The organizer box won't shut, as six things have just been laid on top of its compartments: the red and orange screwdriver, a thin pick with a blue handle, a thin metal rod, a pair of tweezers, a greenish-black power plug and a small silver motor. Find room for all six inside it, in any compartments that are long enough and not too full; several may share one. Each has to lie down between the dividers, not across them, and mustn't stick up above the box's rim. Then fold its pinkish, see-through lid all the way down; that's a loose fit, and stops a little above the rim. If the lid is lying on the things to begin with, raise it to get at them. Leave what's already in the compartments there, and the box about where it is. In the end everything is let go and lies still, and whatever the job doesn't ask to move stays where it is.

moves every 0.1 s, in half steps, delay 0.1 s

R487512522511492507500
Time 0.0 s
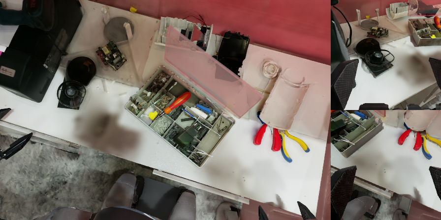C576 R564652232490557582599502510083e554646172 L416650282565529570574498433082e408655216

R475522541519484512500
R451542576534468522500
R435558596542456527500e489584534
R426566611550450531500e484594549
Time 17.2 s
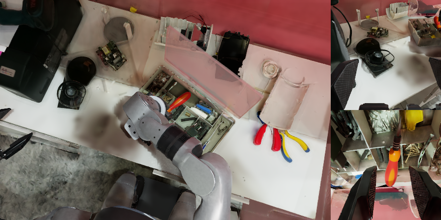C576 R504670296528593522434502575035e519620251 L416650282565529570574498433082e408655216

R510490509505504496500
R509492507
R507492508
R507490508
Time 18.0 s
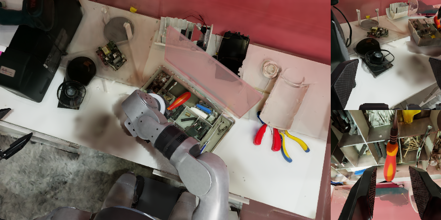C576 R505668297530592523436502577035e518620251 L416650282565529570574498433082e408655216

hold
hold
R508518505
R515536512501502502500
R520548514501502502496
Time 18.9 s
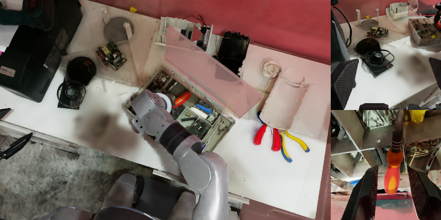C576 R509677300531592523437502578032e519625253 L416650282565529570574498433082e408655216

R501510502500500500493
R497508499498500501471
R497508497498500501474
R499506496498500501484
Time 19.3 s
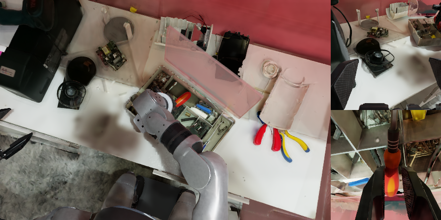C576 R510677301531592523437501578017e519626253 L416650282565529570574498433082e408655216

R499506496498500501484
R499506496498500501484
R500484496
R504464492
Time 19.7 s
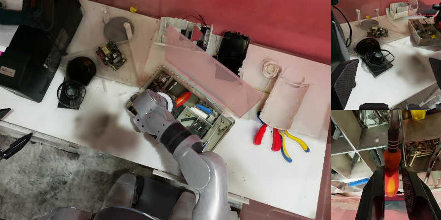C576 R510677301531592523438501578017e520625253 L416650282565529570574498433082e408655216

R533450473493488498490
R558448455490480497490e567430467
R581464430485468493490e589432452
R588484416479462491490
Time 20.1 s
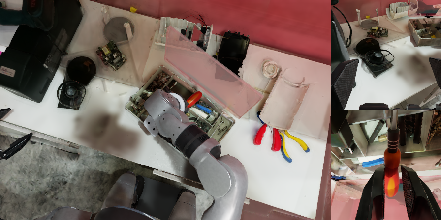C576 R518669297531592523433504574017e528618249 L416650282565529570574498433082e408655216

R583508420480464492490
R569522434484466491490
R552530451488472492490
R544532463492478495490
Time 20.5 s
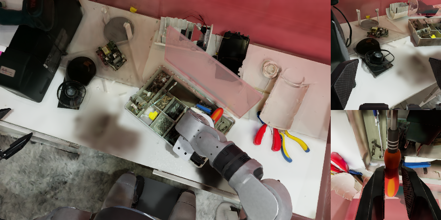C576 R533670284531593518421514560017e543612240 L416650282565529570574498433082e408655216

R529526474494484496490
R522518483497490497490
R508508493499494498490
R503504497
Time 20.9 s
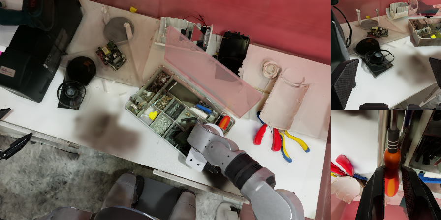C576 R538674280531593518417518553017e547613237 L416650282565529570574498433082e408655216

hold
hold
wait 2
R499512503
R499524503
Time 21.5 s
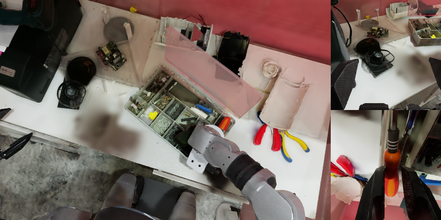C576 R539675280531593518417518552017e548613237 L416650282565529570574498433082e408655216

R499530503
R498528501
R498520501
R499514503
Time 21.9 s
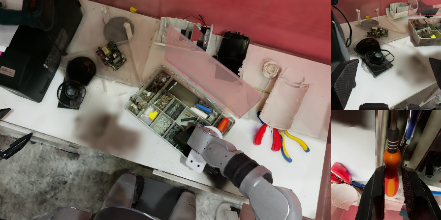C576 R539680280531593518417518553017e548615238 L416650282565529570574498433082e408655216

R499506503500498500514
R500504500500498500505
R501500502
hold
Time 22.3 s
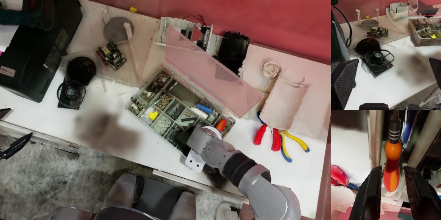C576 R538681280530593519416517552023e548616239 L416650282565529570574498433082e408655216

hold
hold
hold
R500476500
R500452500
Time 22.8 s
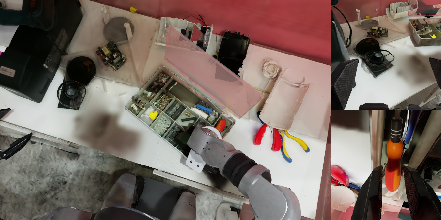C576 R539681280531593519416518552022e547616239 L416650282565529570574498433082e408655216

R477442513506506504500
R452448526510508511500
R417462552521514518500e470504528
R395470573532520522500e455514544
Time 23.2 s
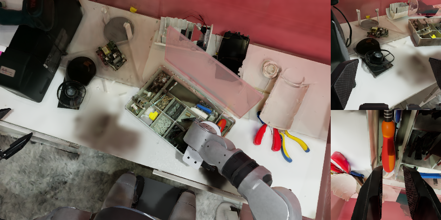C576 R535672283531593522418515555022e545613239 L416650282565529570574498433082e408655216

R384480583537524525500
R390486583538526527500
R403496572533524526500
R415500565530522523500
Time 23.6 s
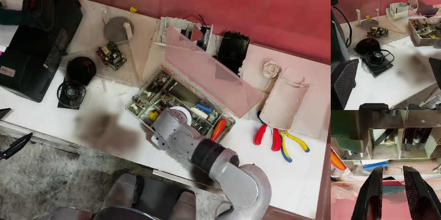C576 R516671295523590536423494564022e534617247 L416650282565529570574498433082e408655216

R435498554524518519500
R447498547521516516500
R466496534515512512500
R475496524510508509500e482520509
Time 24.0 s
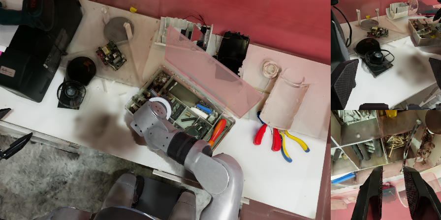C576 R504672303519587545430479569022e525622251 L416650282565529570574498433082e408655216

R488496513507506506500e495514504
R493492509506502504500
R496490506
R495494504
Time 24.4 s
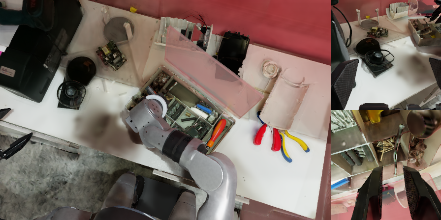C576 R502673305518587547433476571022e523624252 L416650282565529570574498433082e408655216

R497494503
R497494503
R497494503
R499496503
hold
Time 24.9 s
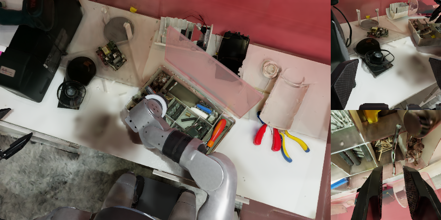C576 R502673305517586547434475570022e523624252 L416650282565529570574498433082e408655216

hold
R503510509
R507522519
R510530522
R510532520
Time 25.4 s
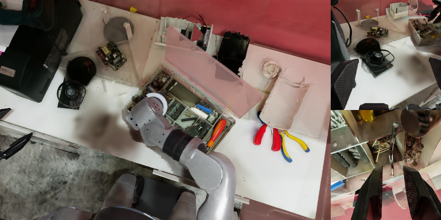C576 R502674307516586548434473570022e523626253 L416650282565529570574498433082e408655216

R510524515
R506518511
R504510505
R503508501
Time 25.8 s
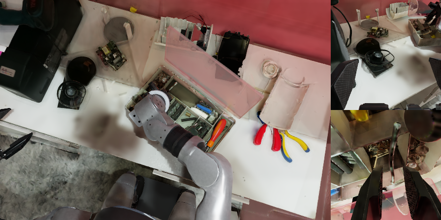C576 R504678309516586548434473570022e522629253 L416650282565529570574498433082e408655216

R502506499499498498479
R502506499499498498479
R501506497499500496492
R501504497497500497493
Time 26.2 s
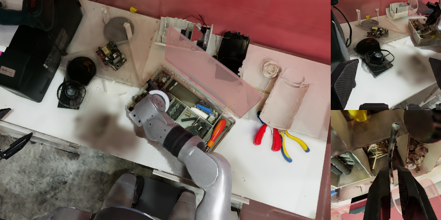C576 R503678310516586548434473570008e522629254 L416650282565529570574498433082e408655216

R501504497497500499493
R501504497497500499493
R501480497
R501454497
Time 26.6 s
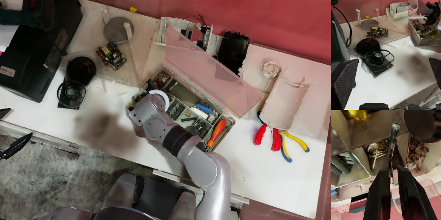C576 R504678310517586548433474570008e522628253 L416650282565529570574498433082e408655216

R513442483498498501493
R524444466498496501493
R548466429496492500493
R563484404495490498493
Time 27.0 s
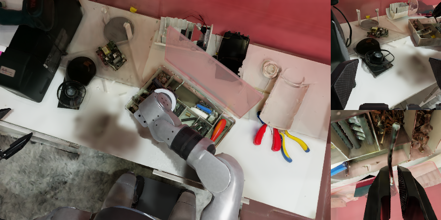C576 R509669306519586547433476570008e528622251 L416650282565529570574498433082e408655216

R573498392494488496493
R569508391493484494493e596490437
R561518405493486494493e580506440
R549524420496486495493
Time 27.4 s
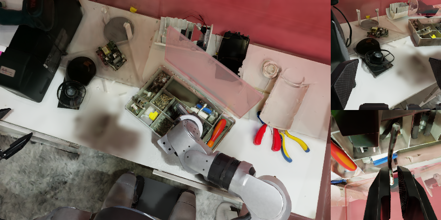C576 R525669288519588543430481569008e546617241 L416650282565529570574498433082e408655216

R532526441499486496493
R531528452499490496493
R519524470499492498493
R514516480
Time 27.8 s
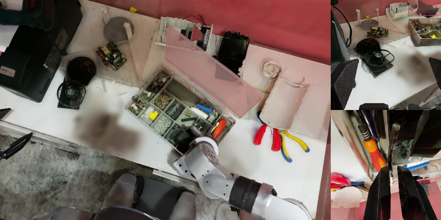C576 R533673278519589542426484566008e555618232 L416650282565529570574498433082e408655216

R503508490
R499502496
hold
hold
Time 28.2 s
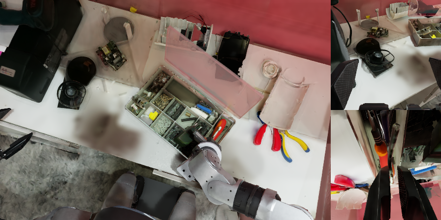C576 R534675275519589542426485565008e556619230 L416650282565529570574498433082e408655216

hold
hold
hold
R494516502
R492530503
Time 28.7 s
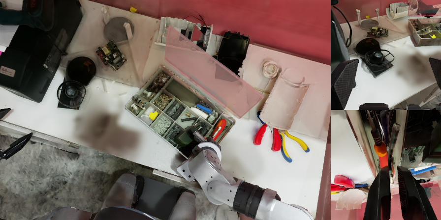C576 R534675276518589543425484565008e556619231 L416650282565529570574498433082e408655216

R496532501
R501522502
R501512502501500497514
R500506500499500498505
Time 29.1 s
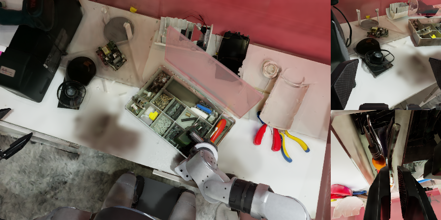C576 R533680276518588543425484564009e555622233 L416650282565529570574498433082e408655216

hold
hold
hold
hold
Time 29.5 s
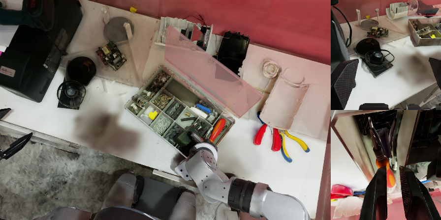C576 R533680276519588543425485565013e555622234 L416650282565529570574498433082e408655216

hold
R498478501
R500456500
R497450499496500506505
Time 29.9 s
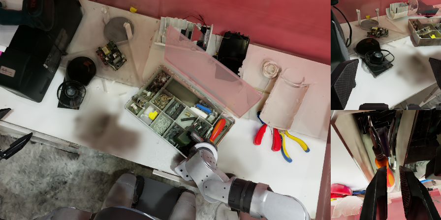C576 R533678276519588543424485564013e555621233 L416650282565529570574498433082e408655216

R495458498490502512505
R483468500475498531518
R475468503464496545516
R468472505453494558524
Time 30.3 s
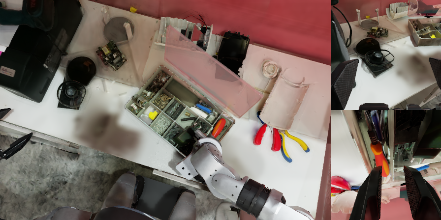C576 R532672277509593536426482565027e557619230 L416650282565529570574498433082e408655216

R464474507450494566517e500530523
R465478509455494562515e495538534
R466474511461496557508
R473474512472496546500
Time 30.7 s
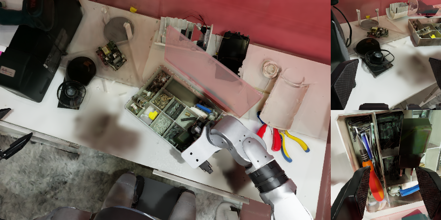C576 R527673278476597505431479569052e556624233 L416650282565529570574498433082e408655216

R478480510477498541500
R486482507485500529500
R489482506491502522500
R493482505497502514500
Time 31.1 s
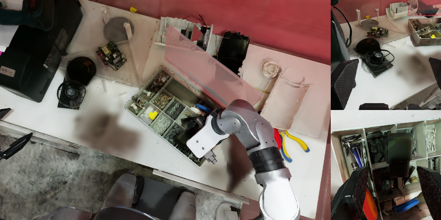C576 R524673279457590491434476571054e554629238 L416650282565529570574498433082e408655216

R492486503499500509500
R494486502
R494488502
R496488501
